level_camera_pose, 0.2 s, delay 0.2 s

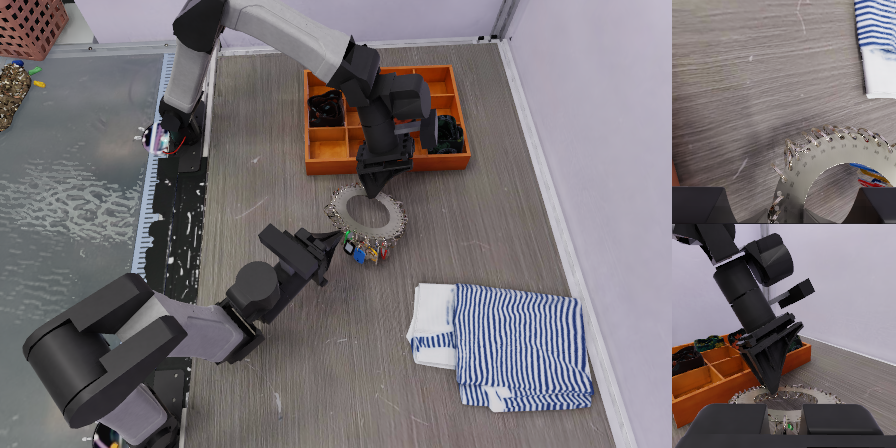R 0 725 342, 65 0 76, 76 1 -65, 1. L 67 767 467, 28 87 -40, -18 -37 -91, 27. Camera 832, 0 89 45, 100 0 0
R500681336565500576576501435001 L517692367528587460482463409027

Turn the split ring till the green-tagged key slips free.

R501679336570497572572500430000 L517689369535588468479474406000
